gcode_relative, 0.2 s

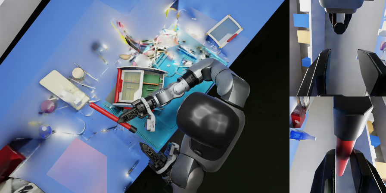R 257 115 196, 45 89 8, -24 3 97, 16. L 145 142 156, 93 -21 29, 29 -2 -96, 34. Camera 130 154 1206, 10 -15 -98, -84 -55 0

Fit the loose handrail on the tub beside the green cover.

T1 G91 G1 X-1.5 Y3.6 Z-2.7 A0.0 B0.0 C0.0 S0.0
T2 G91 G1 X0.0 Y0.0 Z0.0 A0.0 B0.0 C0.0 S34.6
